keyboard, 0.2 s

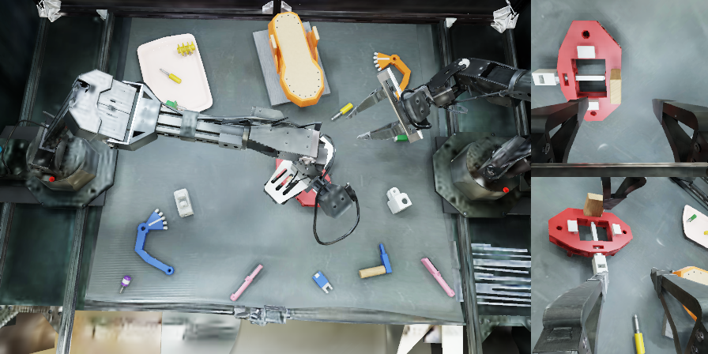R 195 796 342, -83 49 -28, -50 -40 77, 42. L 62 832 236, -4 100 1, -72 -2 -70, 69. Camera 937, 1 96 28, 100 -1 0

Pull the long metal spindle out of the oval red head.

R> a3 f22 w1 k6 q4 l4
